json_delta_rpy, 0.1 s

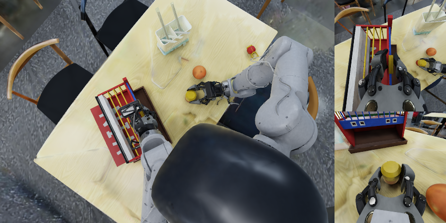R 270 -273 30, 67 72 -16, 73 -68 -1, 51. L 381 -78 231, 72 -39 -58, -45 -89 5, 14. Camera 196 -3 1179, 10 -13 -99, -80 -60 0

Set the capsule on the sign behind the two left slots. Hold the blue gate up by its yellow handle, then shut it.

{"right": {"grip": 0.36}, "left": {"grip": 0.04}}
